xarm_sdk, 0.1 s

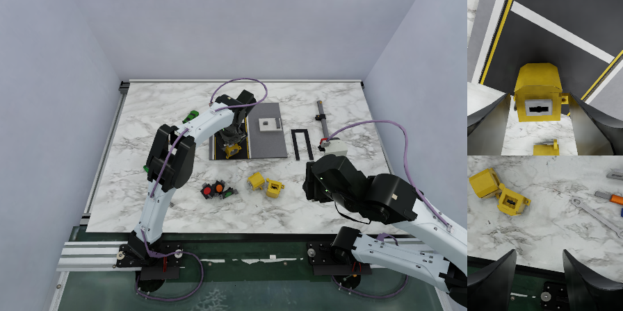R 155 -193 197, 66 12 -74, 15 -99 -3, 48. L 388 45 49, 29 15 -95, 50 -87 2, 61. Camera -108 40 840, 49 -1 -87, -1 -100 0
right.set_servo_cartesian([155.2, -192.8, 197.0, -177.4, -41.9, 6.7])
right.set_gripper_position(472)
left.set_servo_cartesian([388.0, 45.1, 49.4, 179.0, -18.7, 30.4])
left.set_gripper_position(598)

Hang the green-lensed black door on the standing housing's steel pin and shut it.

right.set_servo_cartesian([163.9, -128.2, 180.1, -163.5, -24.0, -12.0])
right.set_gripper_position(449)
left.set_servo_cartesian([386.2, 45.5, 59.5, 179.4, -18.5, 29.9])
left.set_gripper_position(608)
